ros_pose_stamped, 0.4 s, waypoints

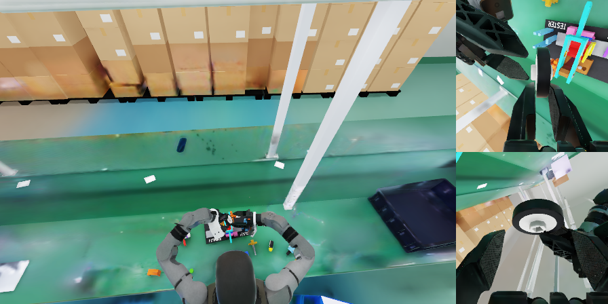R 303 -18 249, 16 97 -19, -85 23 47, 69. L 301 22 259, 22 -56 -80, -13 79 -60, 12. Camera -47 25 1129, 66 -4 -75, -7 -100 -1
right_pose: {position: {x: 0.3028, y: -0.0179, z: 0.2489}, orientation: {x: -0.338, y: 0.693, z: 0.520, w: 0.367}}
right_gripper: {position: 0.0687}
left_pose: {position: {x: 0.3008, y: 0.0219, z: 0.2593}, orientation: {x: -0.096, y: 0.943, z: -0.307, w: 0.087}}
left_gripper: {position: 0.0119}

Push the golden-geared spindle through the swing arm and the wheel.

right_pose: {position: {x: 0.2967, y: -0.0432, z: 0.2563}, orientation: {x: -0.258, y: 0.715, z: 0.541, w: 0.360}}
right_gripper: {position: 0.0280}
left_pose: {position: {x: 0.3010, y: 0.0220, z: 0.2592}, orientation: {x: -0.096, y: 0.943, z: -0.307, w: 0.087}}
left_gripper: {position: 0.0000}
